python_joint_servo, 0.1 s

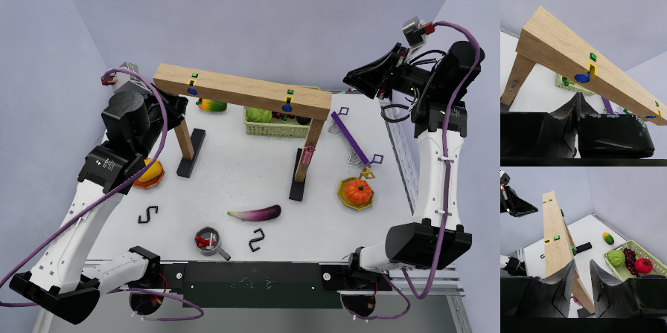R joints -12 83 98 -12 -73 15, 351 -214 466, 49 87 1, 85 -48 -22, 22. L joints -25 62 79 -26 -12 -42, 323 176 412, 97 -20 -14, -7 -77 63, 0. Camera -172 21 944, 51 -1 -86, 0 -100 1
right.servo_j([-0.217, 1.450, 1.707, -0.218, -1.277, 0.265])
right.gripper.move(0.022)
left.servo_j([-0.430, 1.074, 1.381, -0.456, -0.214, -0.727])
left.gripper.move(0.000)

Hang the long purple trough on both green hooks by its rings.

right.servo_j([-0.244, 1.558, 1.770, -0.577, -1.259, 0.105])
right.gripper.move(0.021)
